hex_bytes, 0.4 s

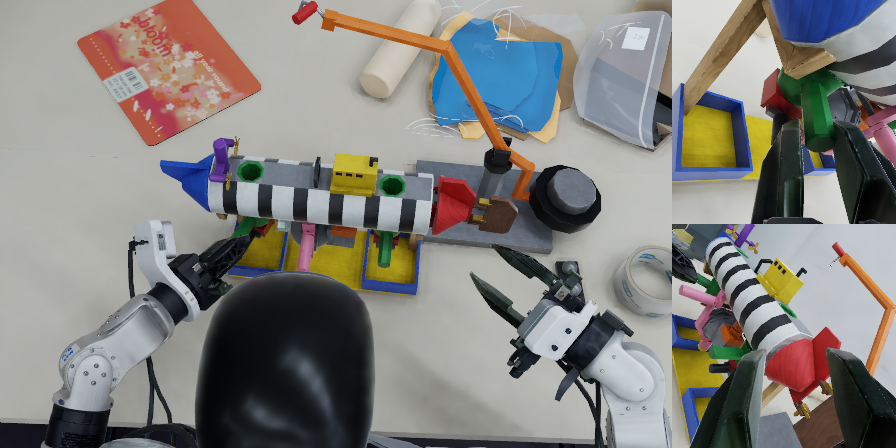R 156 659 330, -75 -6 66, 55 -61 56, 32. L -117 752 412, 60 18 78, 63 -71 -32, 15. Camera 893, 0 87 50, 100 0 0

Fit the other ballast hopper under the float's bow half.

8008008008008008009A77D482C80E8F58E57C3E41
